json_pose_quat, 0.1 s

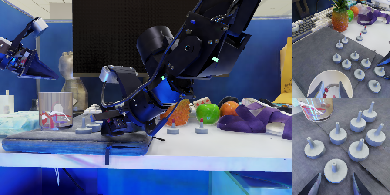R 400 49 35, 60 61 -52, 71 -71 0, 43. L 476 204 150, 54 -73 -41, -80 -60 2, 21. Camera -25 -14 116, 100 -1 -3, -1 -100 0
{"right": {"position": [0.400, 0.049, 0.035], "rotation": [0.189, -0.805, -0.333, -0.453], "gripper": 0.043}, "left": {"position": [0.476, 0.204, 0.150], "rotation": [0.250, 0.754, -0.372, 0.480], "gripper": 0.021}}

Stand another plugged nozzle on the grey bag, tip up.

{"right": {"position": [0.404, 0.020, 0.071], "rotation": [0.178, -0.812, -0.308, -0.464], "gripper": 0.044}, "left": {"position": [0.458, 0.174, 0.167], "rotation": [0.263, 0.746, -0.381, 0.480], "gripper": 0.022}}
